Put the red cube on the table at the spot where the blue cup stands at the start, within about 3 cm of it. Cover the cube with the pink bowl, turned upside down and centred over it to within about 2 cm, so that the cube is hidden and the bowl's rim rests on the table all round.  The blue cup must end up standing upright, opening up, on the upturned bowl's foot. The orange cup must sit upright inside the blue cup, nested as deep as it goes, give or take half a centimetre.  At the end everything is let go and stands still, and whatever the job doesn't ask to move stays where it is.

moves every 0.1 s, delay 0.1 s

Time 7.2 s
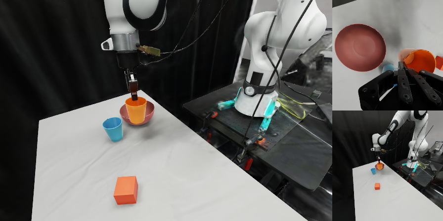C534 R465572374502599486532486406003e564444391

R452498505
R455497503
R461497503
R468497502
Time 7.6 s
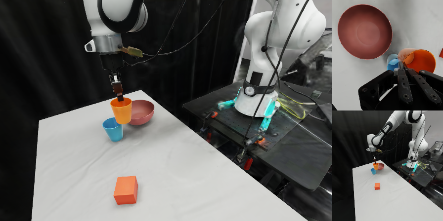C534 R451572375504599486531486406003e554450388

R476496502
R481495502
R485494503
R487493503
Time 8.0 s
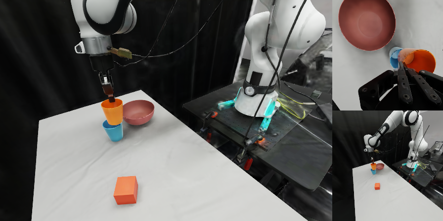C534 R443573374504599487532486406003e548454387

R489493503
R489493503
R490494503
R490494502
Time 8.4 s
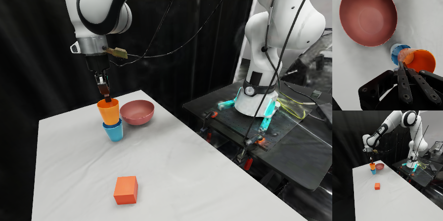C534 R440573375504599487532486406003e545456387

R493494502
R495494502
R498494503
R500493503
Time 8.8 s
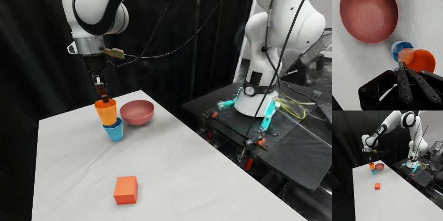C534 R437573375504599487532486406003e544458386

R500493503
R501493502
R500493502
R501495502
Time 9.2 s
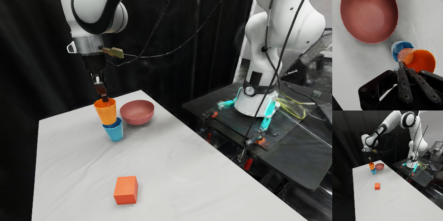C534 R437572375505599486531486406003e544458387

R501497502
R502499502
R502499501
hold
